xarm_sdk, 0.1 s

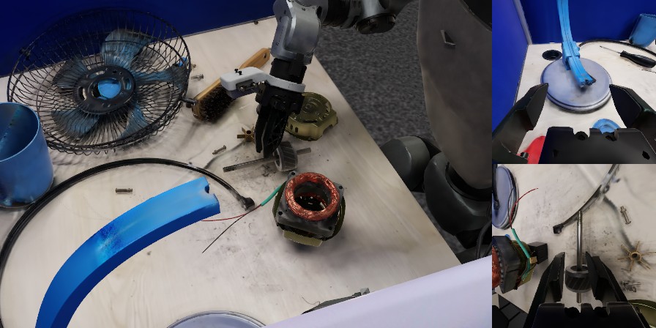R 225 -114 44, 43 46 -78, 0 -86 -51, 26. L 287 222 86, 93 -23 -30, -22 -97 5, 82. Camera 418 430 668, -19 -63 -75, -96 29 0
right.set_servo_cartesian([225.2, -113.8, 44.2, -146.7, -21.8, -13.6])
right.set_gripper_position(274)
left.set_servo_cartesian([287.3, 222.3, 85.5, 170.4, -72.5, -3.8])
left.set_gripper_position(850)

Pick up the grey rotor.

right.set_servo_cartesian([230.4, -111.5, 30.5, -147.9, -21.6, -13.6])
right.set_gripper_position(272)
